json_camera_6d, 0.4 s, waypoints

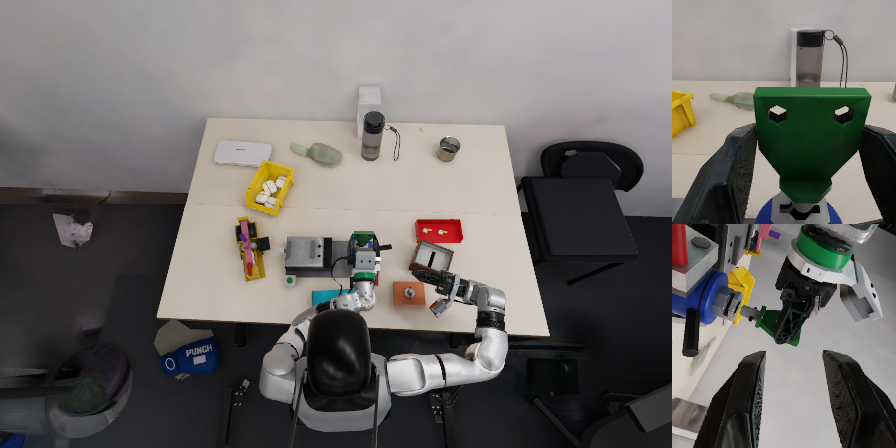R 211 134 894, -94 -26 22, -20 -9 -98, 33. L 77 35 936, 2 -91 41, 100 1 -1, 54. Camera 1058, -2 -41 -91
{"right": {"position": [0.211, 0.134, 0.894], "rotation": [-0.277, 0.960, -0.034, -0.201, -0.093, -0.975], "gripper": 0.033}, "left": {"position": [0.077, 0.035, 0.936], "rotation": [-0.004, -0.411, -0.912, 1.000, 0.014, -0.011], "gripper": 0.054}}

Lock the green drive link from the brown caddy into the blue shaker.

{"right": {"position": [0.211, 0.134, 0.894], "rotation": [-0.277, 0.960, -0.034, -0.201, -0.093, -0.975], "gripper": 0.034}, "left": {"position": [0.076, 0.038, 0.943], "rotation": [-0.006, -0.419, -0.908, 1.000, 0.007, -0.010], "gripper": 0.034}}
